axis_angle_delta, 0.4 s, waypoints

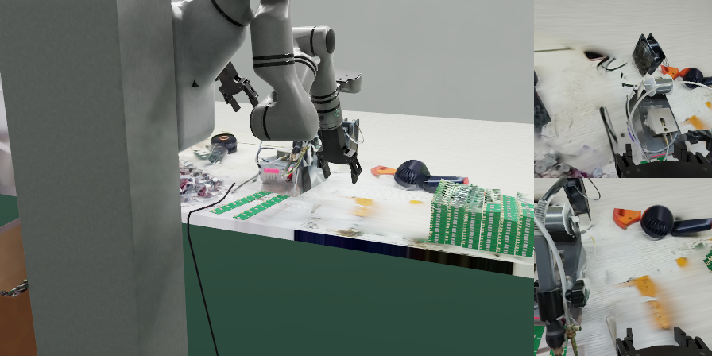R 275 -289 94, 39 -8 -92, -20 -98 0, 64. L 381 -10 213, 36 -36 -86, -34 -91 24, 64. Camera -978 -641 487, 88 37 -30, 39 -92 0

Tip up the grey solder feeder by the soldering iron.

right position: -10.9 8.4 -4.0; rotation: 0.24 0.96 -0.16 24.0
left position: -3.2 -14.7 0.3; rotation: -0.54 0.46 -0.70 8.9
